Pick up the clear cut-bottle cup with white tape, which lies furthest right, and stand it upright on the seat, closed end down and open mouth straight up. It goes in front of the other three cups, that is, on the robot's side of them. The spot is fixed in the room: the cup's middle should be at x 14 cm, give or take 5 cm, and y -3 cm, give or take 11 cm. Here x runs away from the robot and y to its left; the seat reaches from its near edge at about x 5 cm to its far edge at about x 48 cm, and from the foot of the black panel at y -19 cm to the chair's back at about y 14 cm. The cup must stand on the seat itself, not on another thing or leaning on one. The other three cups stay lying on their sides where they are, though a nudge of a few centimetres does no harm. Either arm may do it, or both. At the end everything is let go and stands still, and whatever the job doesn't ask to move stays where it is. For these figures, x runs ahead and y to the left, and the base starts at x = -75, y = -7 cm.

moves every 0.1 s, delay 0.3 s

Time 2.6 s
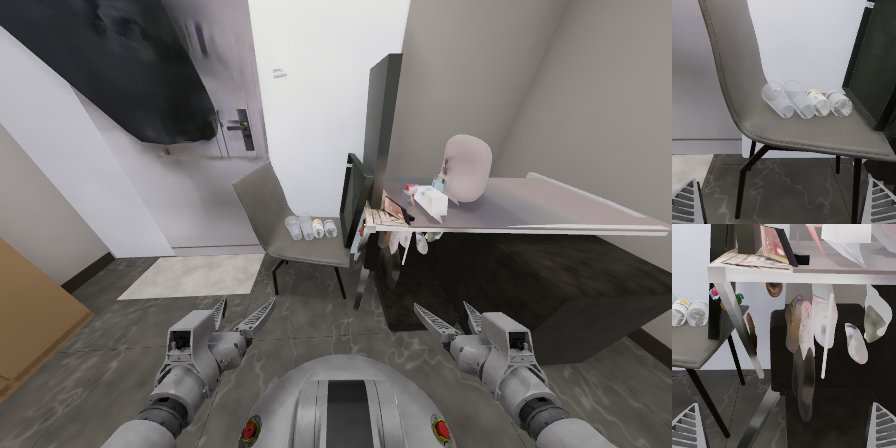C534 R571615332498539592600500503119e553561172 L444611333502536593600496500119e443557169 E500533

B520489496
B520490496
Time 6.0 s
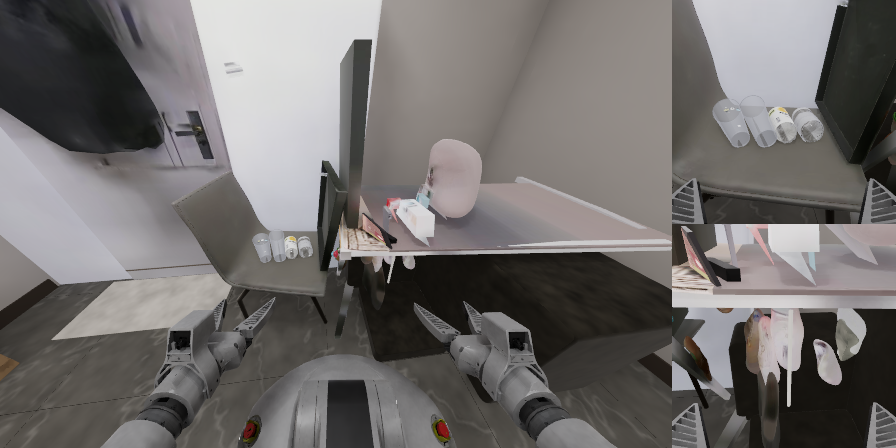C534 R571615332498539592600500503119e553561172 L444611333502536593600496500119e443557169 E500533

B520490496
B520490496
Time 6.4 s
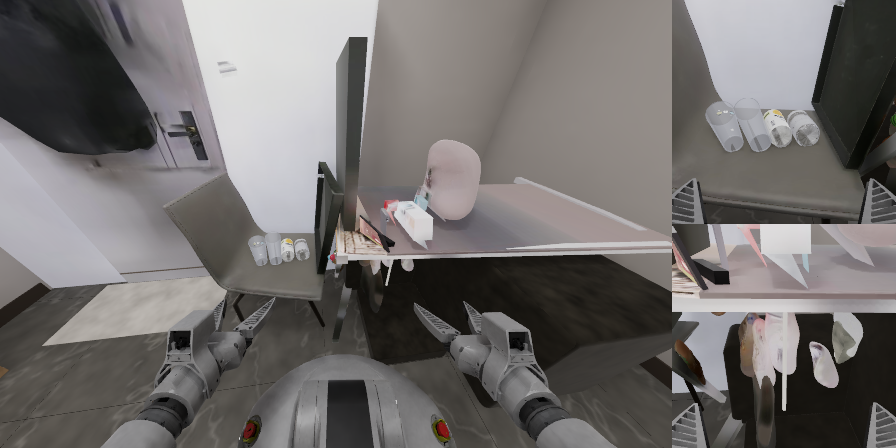C534 R571615332498539592600500503119e553561172 L444611333502536593600496500119e443557169 E500533

B521490497
B520490496
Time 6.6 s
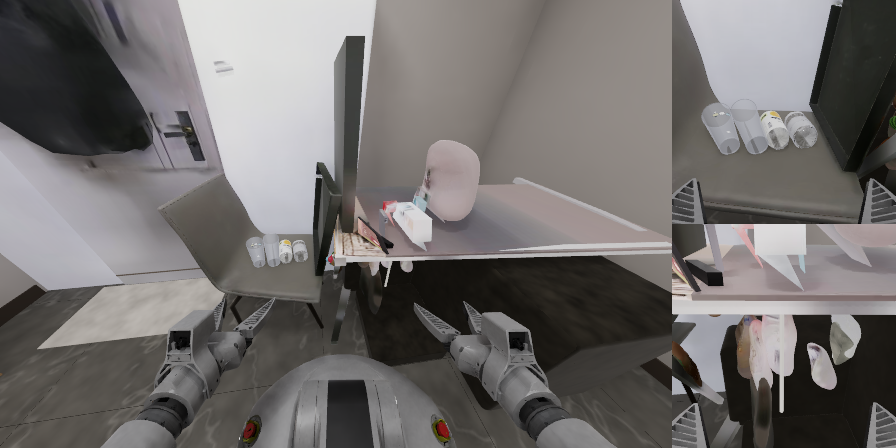C534 R571615332498539592600500503119e553561172 L444611333502536593600496500119e443557169 E500533

B520490496
B520490496
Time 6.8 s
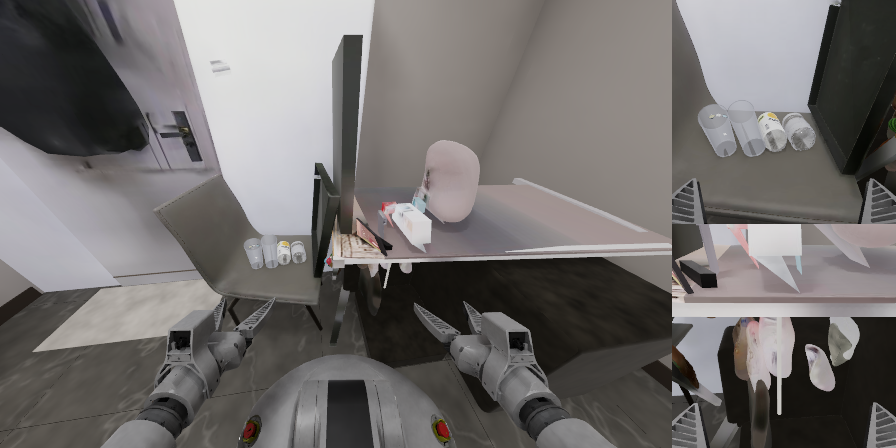C534 R571615332498539592600500503119e553561172 L444611333502536593600496500119e443557169 E500533

B520490497
B520490497
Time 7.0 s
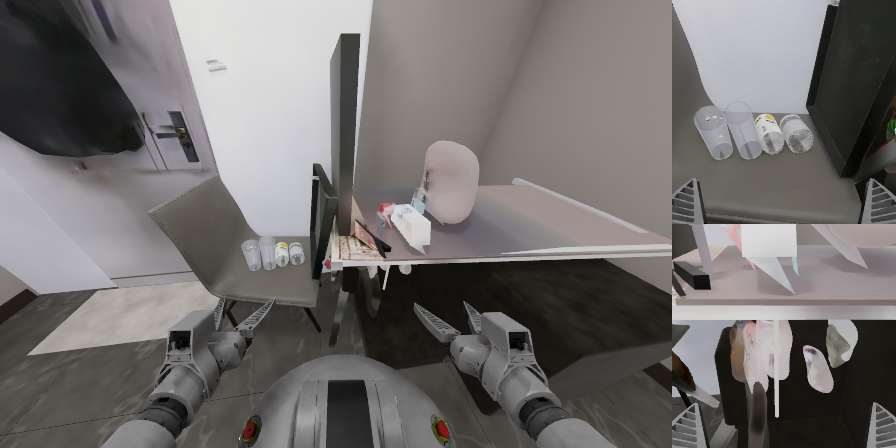C534 R571615332498539592600500503119e553561172 L444611333502536593600496500119e443557169 E500533

B520490497
B520490496
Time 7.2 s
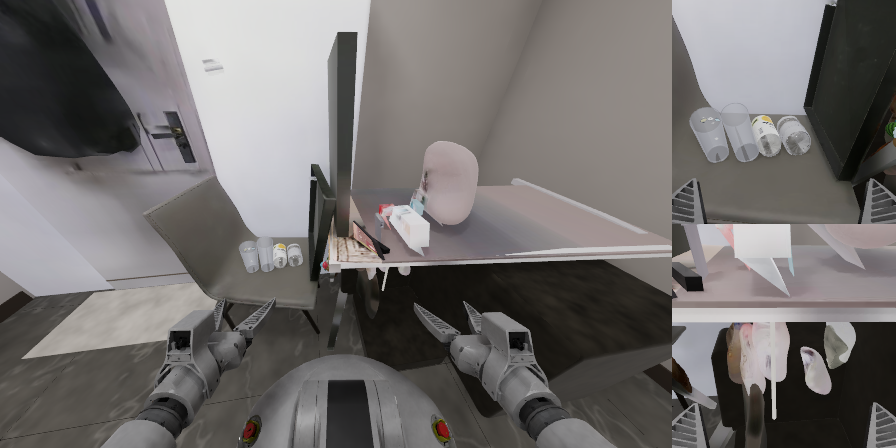C534 R571615332498539592600500503119e553561172 L444611333502536593600496500119e443557169 E500533

B520490496
B521490496
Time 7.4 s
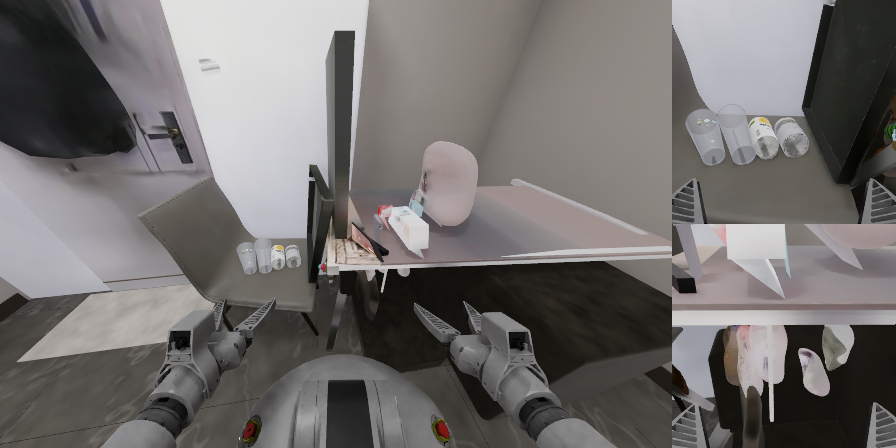C534 R571615332498539592600500503119e553561172 L444611333502536593600496500119e443557169 E500533

B521490496
B521490497
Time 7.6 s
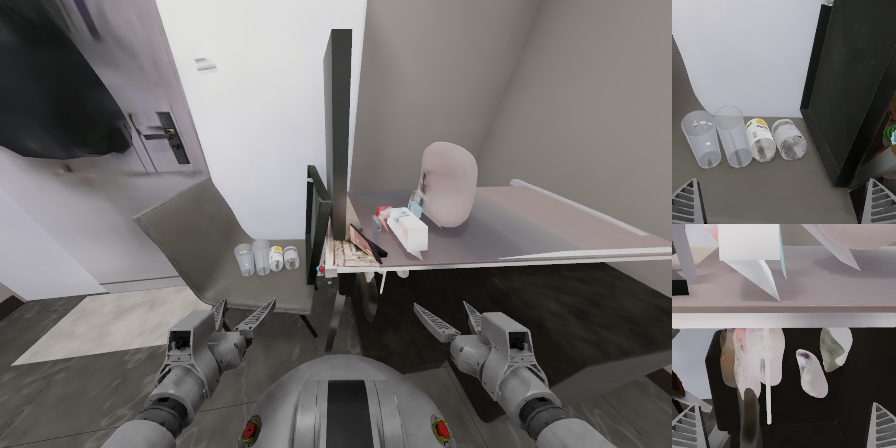C534 R571615332498539592600500503119e553561172 L444611333502536593600496500119e443557169 E500533

B520490497
B520490496
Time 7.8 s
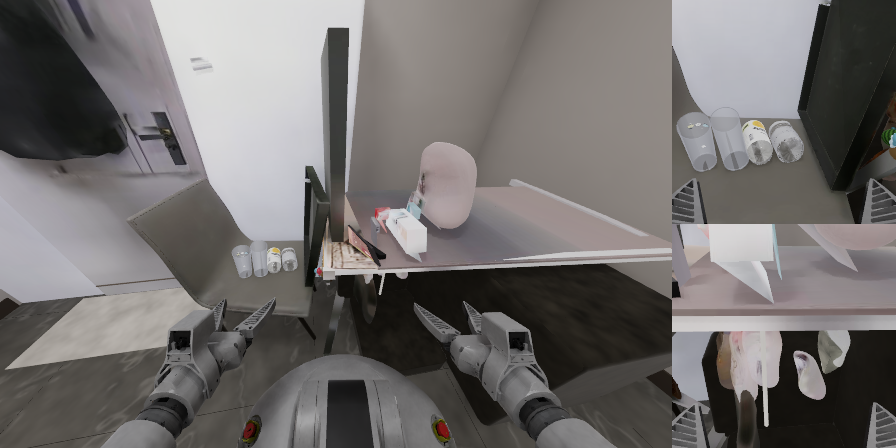C534 R571615332498539592600500503119e553561172 L444611333502536593600496500119e443557169 E500533

B520490496
B520490496
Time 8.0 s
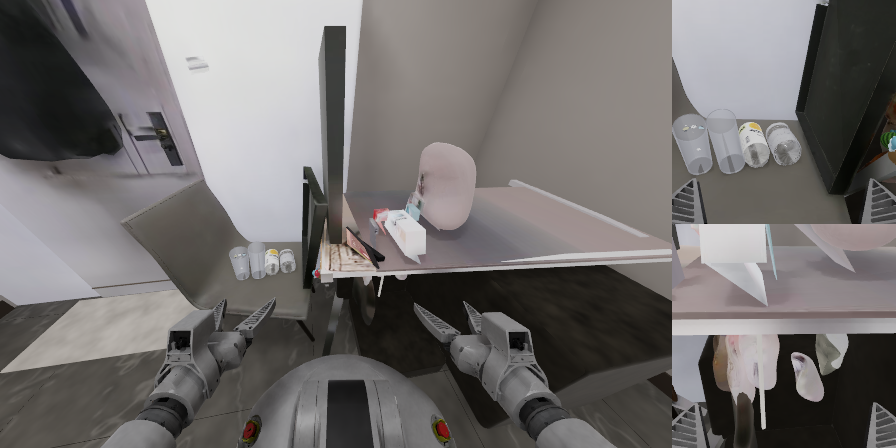C534 R571615332498539592600500503119e553561172 L444611333502536593600496500119e443557169 E500533

B520490497
B520490497
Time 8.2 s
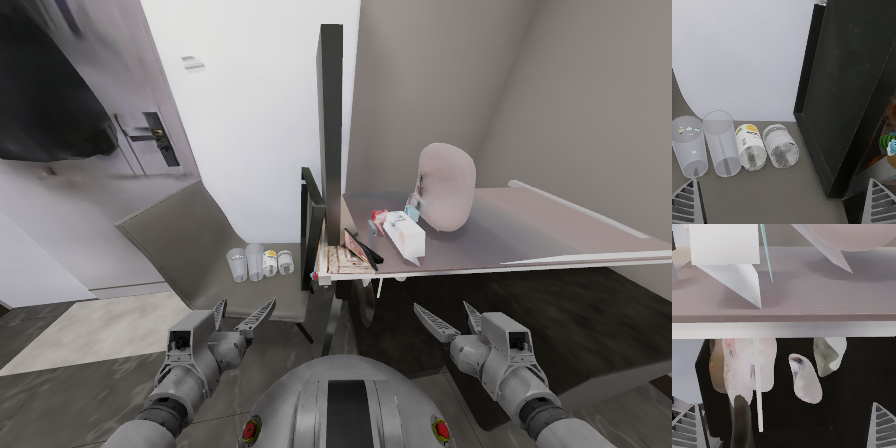C534 R571615332498539592600500503119e553561172 L444611333502536593600496500119e443557169 E500533

B520490496
B521490496
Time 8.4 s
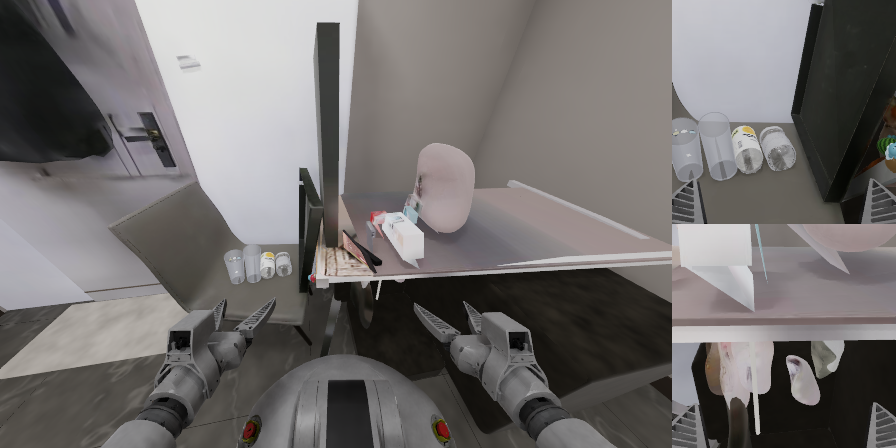C534 R571615332498539592600500503119e553561172 L444611333502536593600496500119e443557169 E500533

B521490497
B521490497
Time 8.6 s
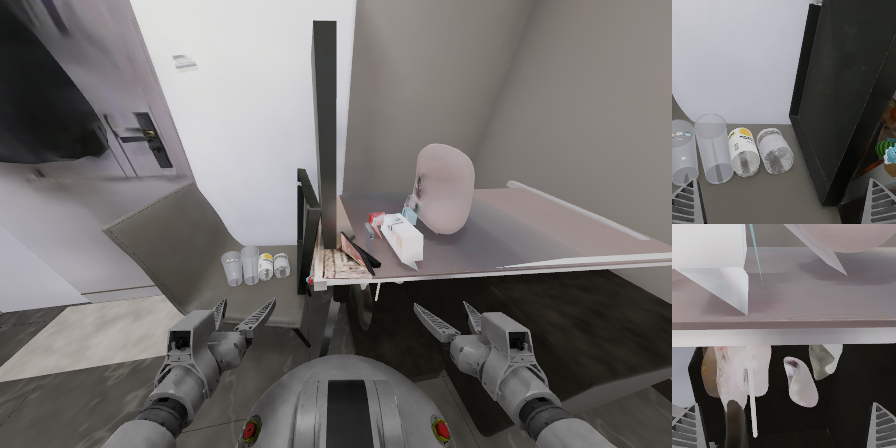C534 R571615332498539592600500503119e553561172 L444611333502536593600496500119e443557169 E500533

B520490496
B516492497
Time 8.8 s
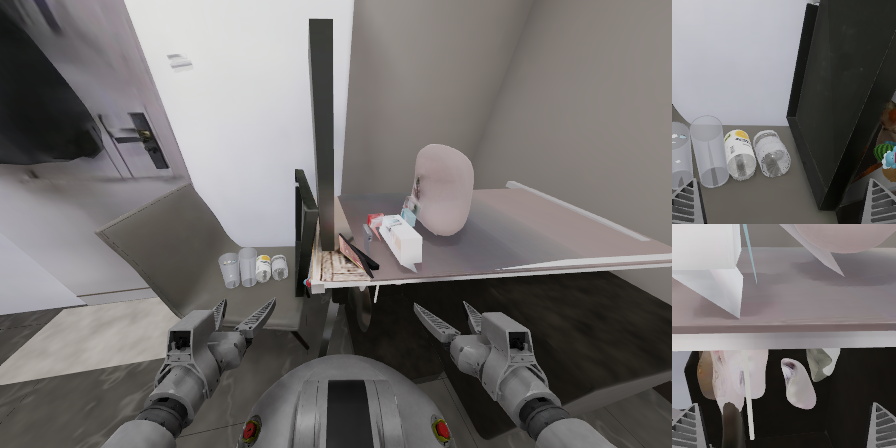C534 R571615332498539592600500503119e553561172 L444611333502536593600496500119e443557169 E500533

B511494498
B507496499
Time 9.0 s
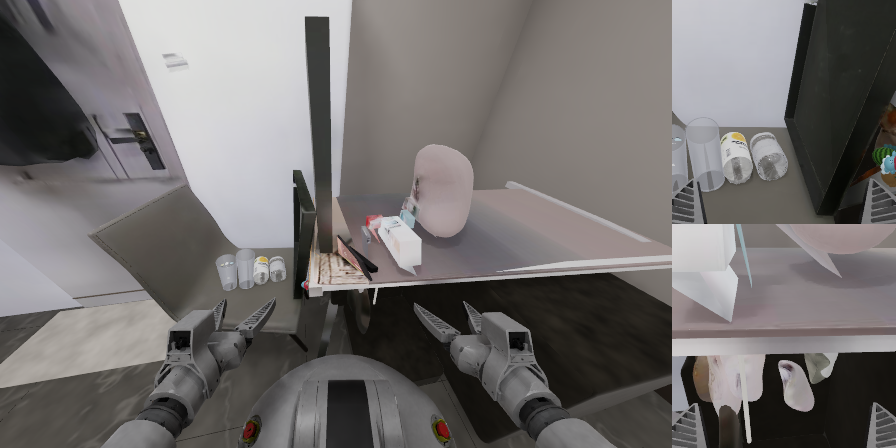C534 R571615332498539592600500503119e553561172 L444611333502536593600496500119e443557169 E500533

hold
hold
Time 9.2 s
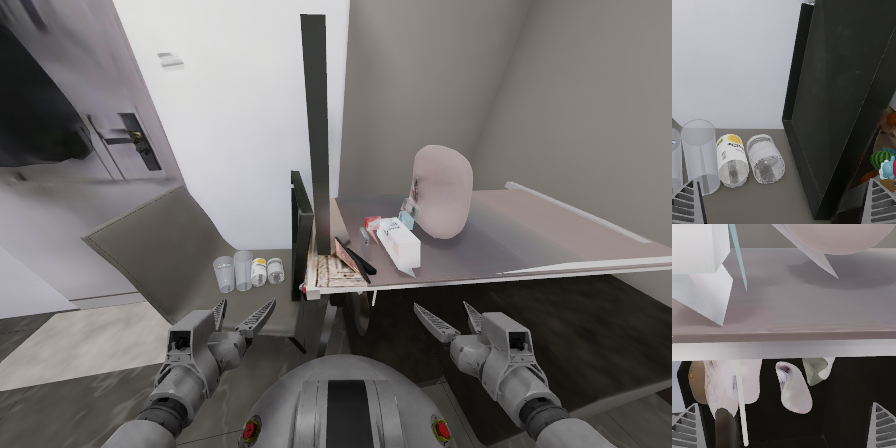C534 R571615332498539592600500503119e553561172 L444611333502536593600496500119e443557169 E500533

hold
hold
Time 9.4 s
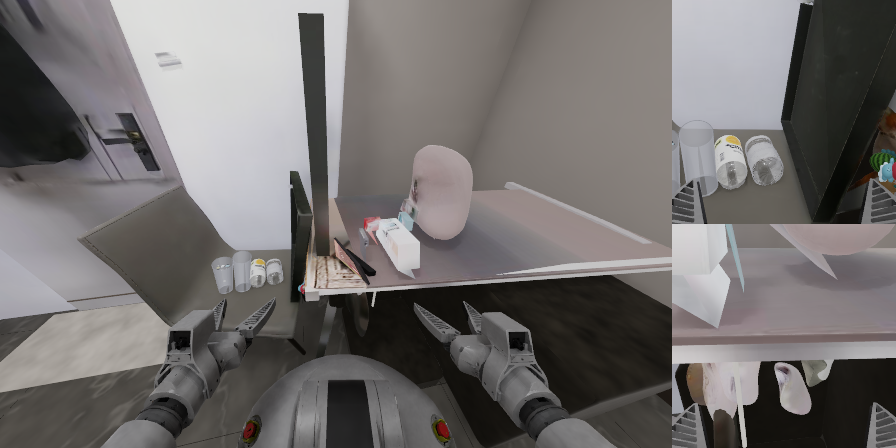C534 R571615332498539592600500503119e553561172 L444611333502536593600496500119e443557169 E500533

L492497505499500500500
L484494510498501499500
L474490520496501498500
L466487529495501497500
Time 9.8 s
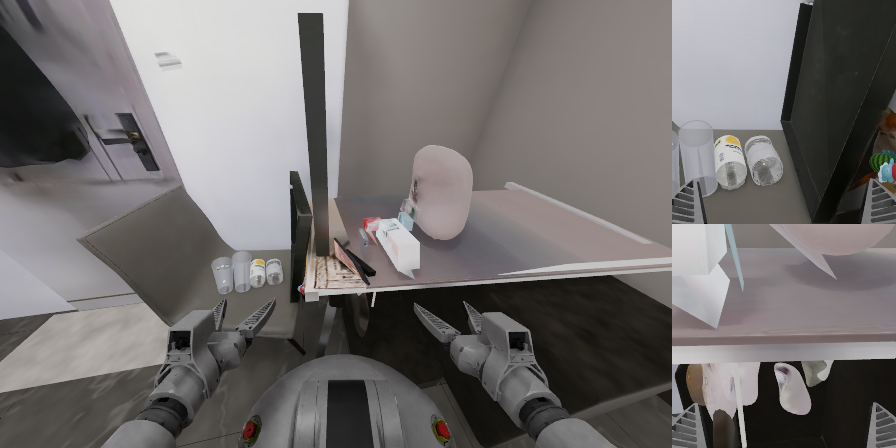C534 R571615332498539592600500503119e553561172 L443611333502536593600496500119e443558170 E500533

L470486535495501497500e474571553
L476487539495501497500e465570569
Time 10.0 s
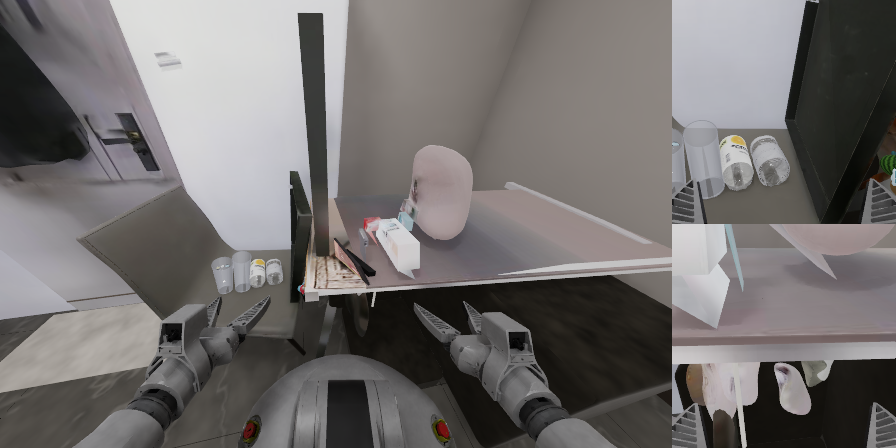C534 R571615332498539592600500503119e553561172 L438610335502539592600496499119e442562172 E500533

L483492538495501498493
L487496537495500498493
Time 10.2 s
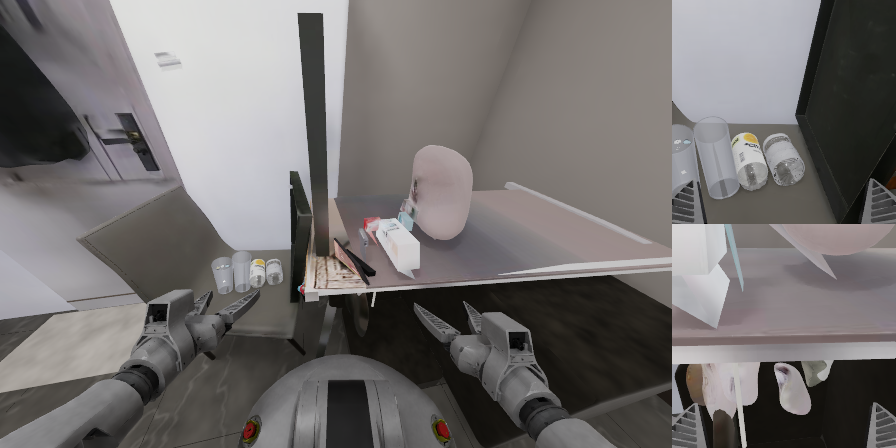C534 R571615332498539592600500503119e553561172 L431609339503543590600494499119e438573179 E500533

L493499532495500497492
L496500529496499498500
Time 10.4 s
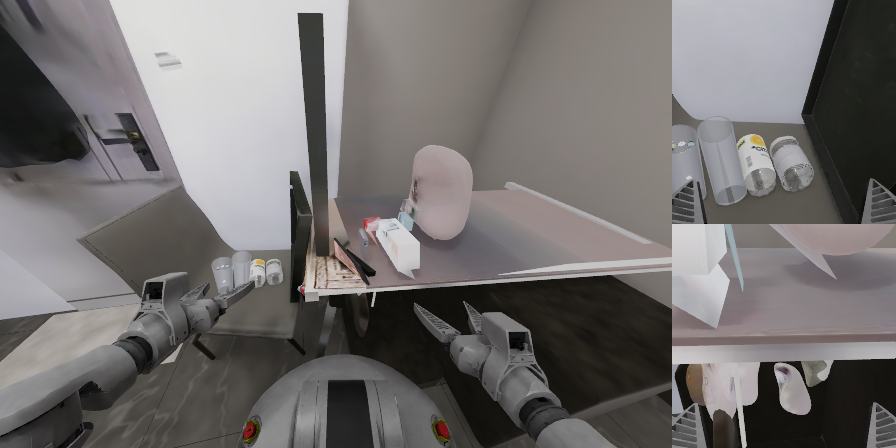C534 R571615332498539592600500503119e553561172 L426608346505548588600492499117e432586192 E500533

L497508527493499498493e446488539
L498513528492499498495e451488545
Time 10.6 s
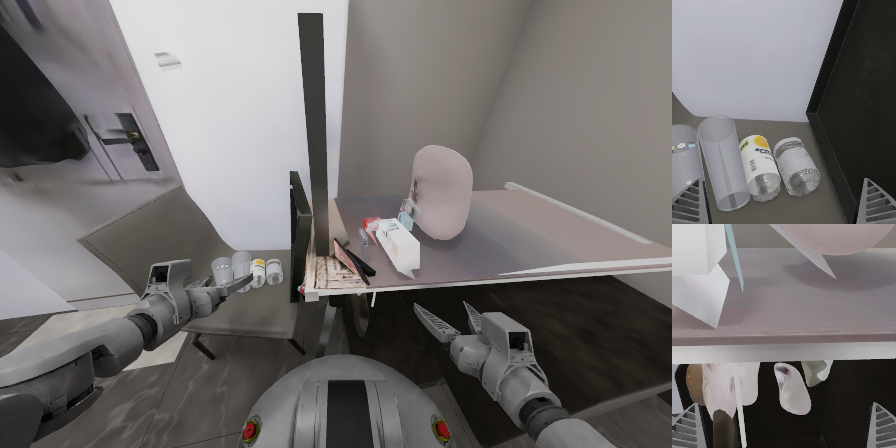C534 R571615332498539592600500503119e553561172 L424609352506551586599489500111e426594205 E500533

L503518535489497498493e460493561
L507521539488496497495
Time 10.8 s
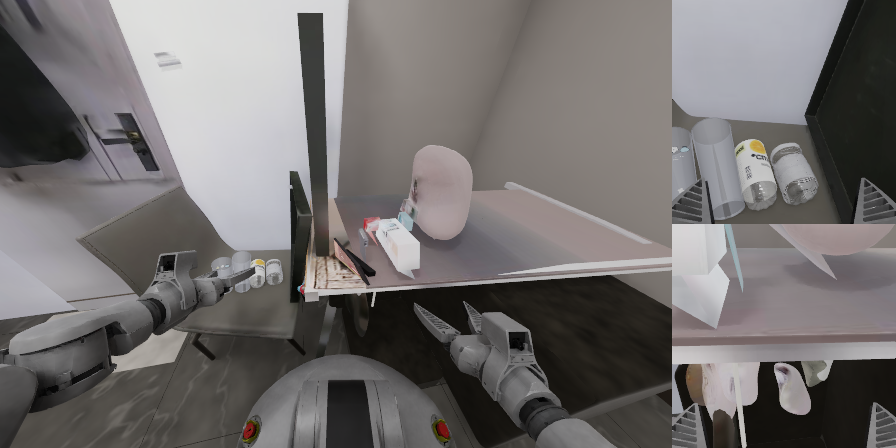C534 R571615332498539592600500503119e553561172 L424609357506553584599487501107e418595213 E500533

L513526543486495495493e451466570
L514527545485494495495e431424568
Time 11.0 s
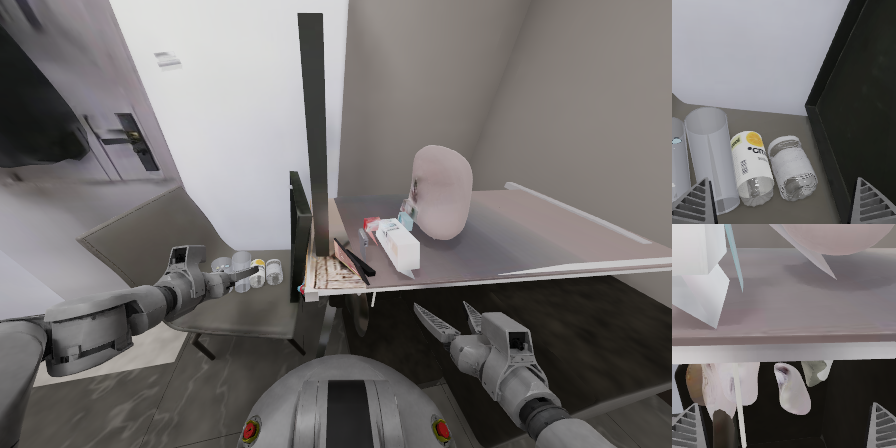C534 R571615332498539592600500503119e553561172 L425614361507559581599485503102e410593222 E500533

L504529539483493496493
L498528536482493497500e462410577
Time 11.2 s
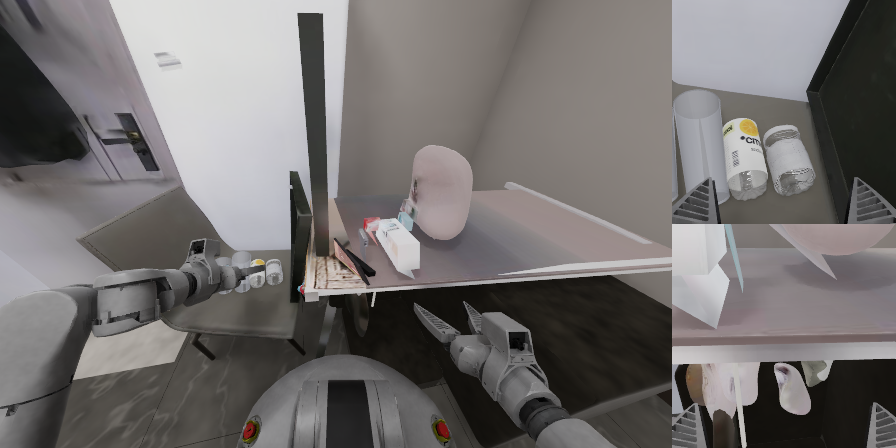C534 R571615332498539592600500503119e553561172 L430620368508566575598481506097e403590235 E500533

L486514538484492498493e484428572
L483501540487493497500
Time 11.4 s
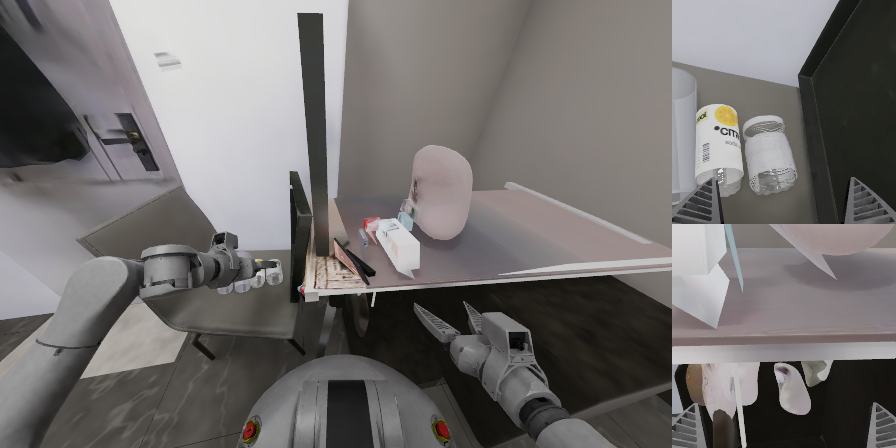C534 R571615332498539592600500503119e553561172 L437627375511574566597476511092e392577248 E500533

L482493539489494496493
L484492533489495495500e510467549
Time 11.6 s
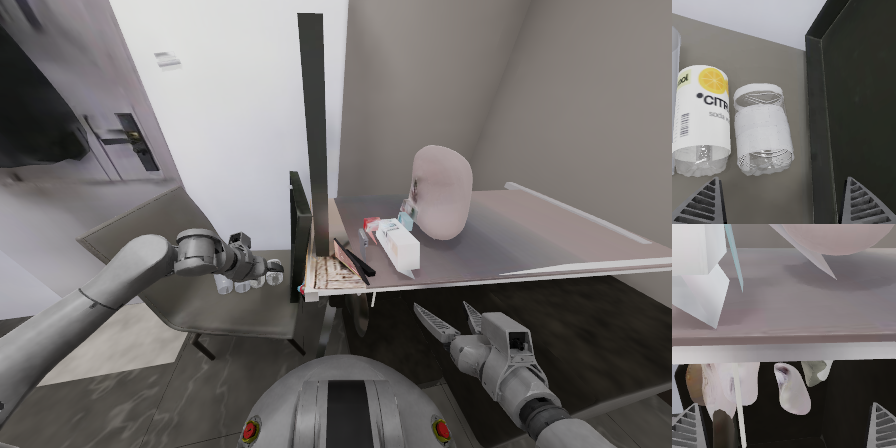C534 R571615332498539592600500503119e553561172 L439636377512582556595475516089e385564260 E500533

L486488525492496496500
L488482522497498497500
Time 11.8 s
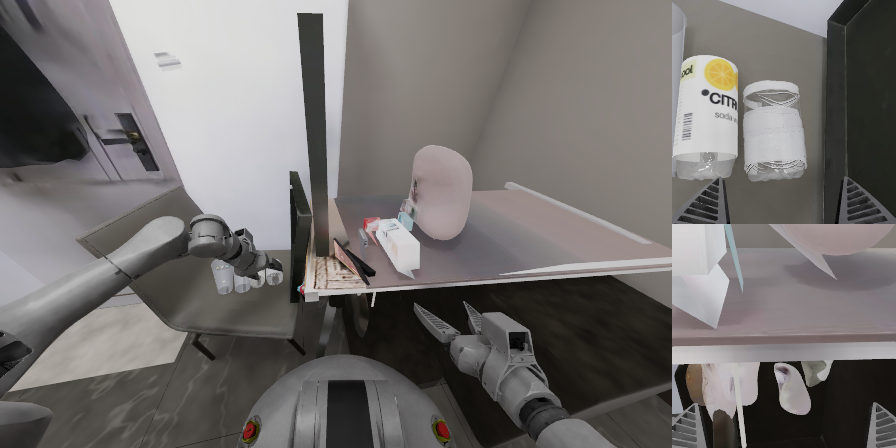C534 R571615332498539592600500503119e553561172 L436641383512589544594475525083e386554275 E500533

L496491510
L500497503
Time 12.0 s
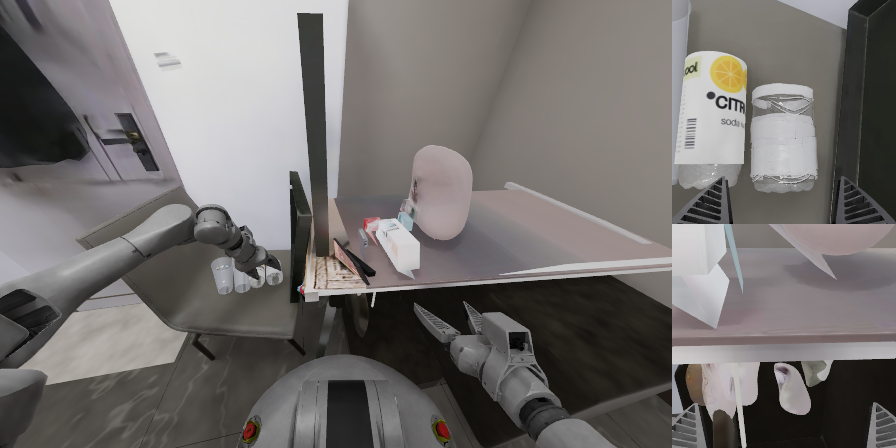C534 R571615332498539592600500503119e554561172 L434642387514592536592474530080e388549283 E500533

L502499500e500495502
L502499499
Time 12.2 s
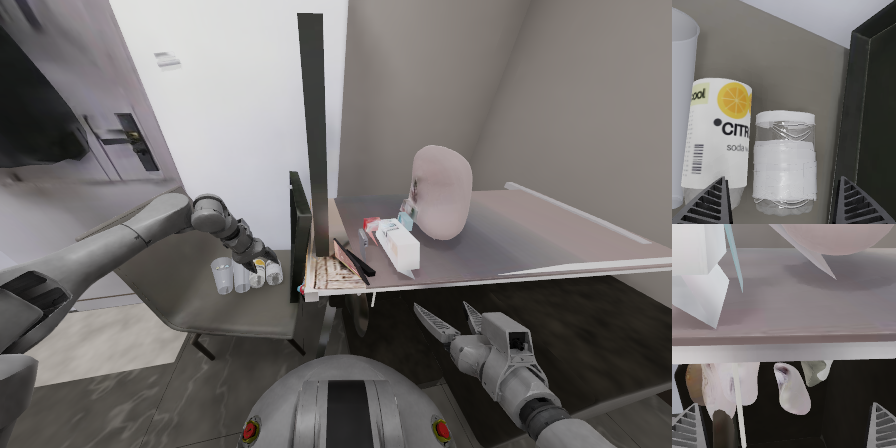C534 R571615332498539592600500503119e553561172 L431639390515593535591473532080e389547287 E500533

L500496502
L500497502
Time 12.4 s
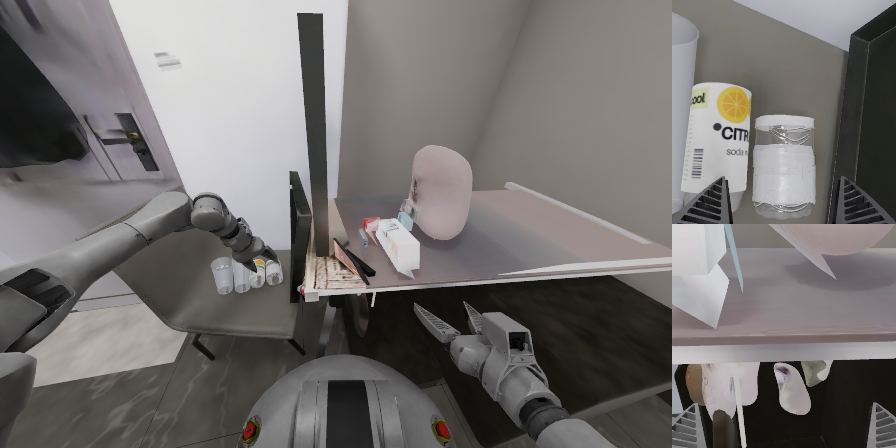C534 R571615332498539592600500503119e553561172 L432640390515593534591473532080e389546287 E500533

hold
hold
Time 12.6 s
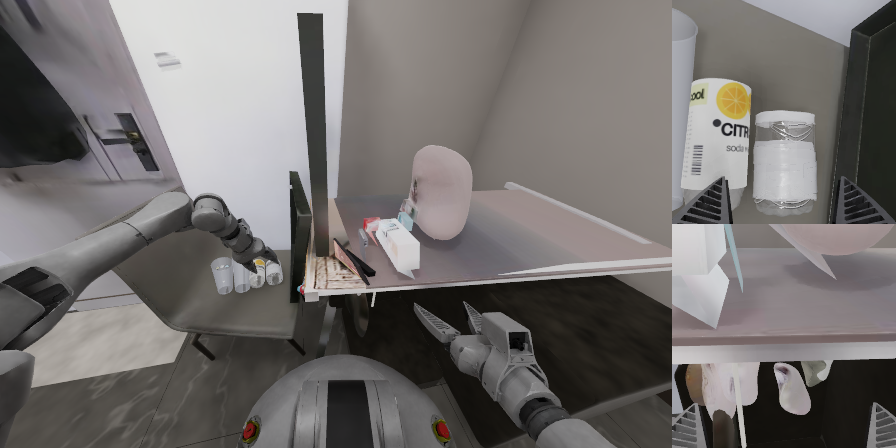C534 R571615332498539592600500503119e553561172 L432640390515593534591474532080e389545288 E500533

L503504503495501500500
L505508507491501500500
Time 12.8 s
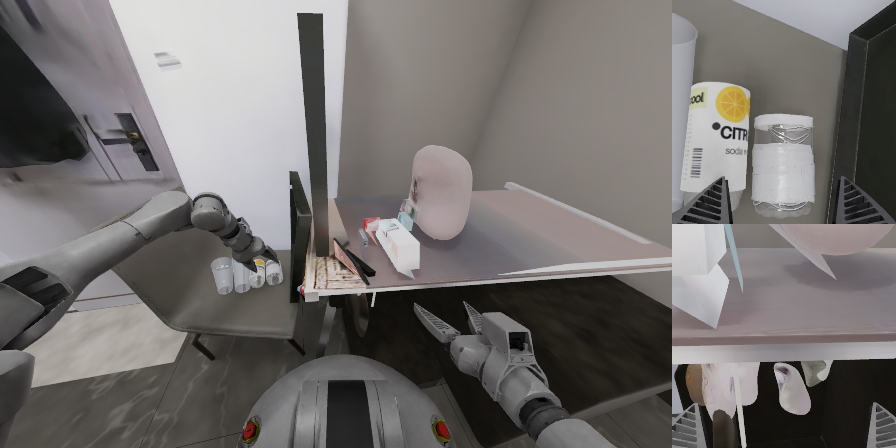C534 R571615332498539592600500503119e553561172 L432639391515593535591473532080e389545287 E500533

L508506517490502500500
L509505522490503501500
L511509519492503500500
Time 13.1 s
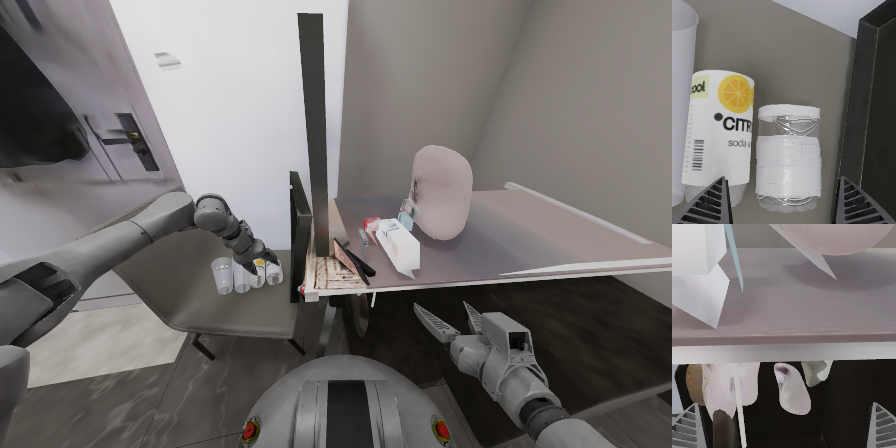C534 R571615332498539592600500503119e553561172 L432643389515595529591475533080e391544292 E500533

L508514515495502501500
L505516508497502501500
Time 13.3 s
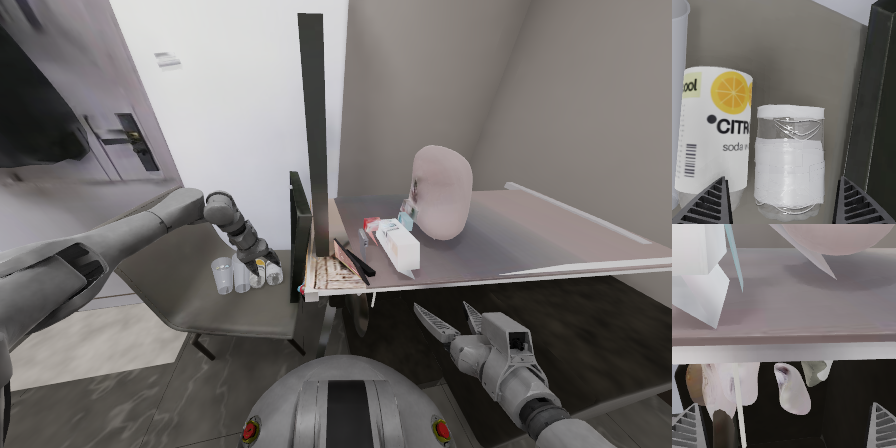C533 R571615332498539592600500503119e553561172 L433646392516597521592478534080e397542301 E500533

L505514504e515493512
L502512502e507492507
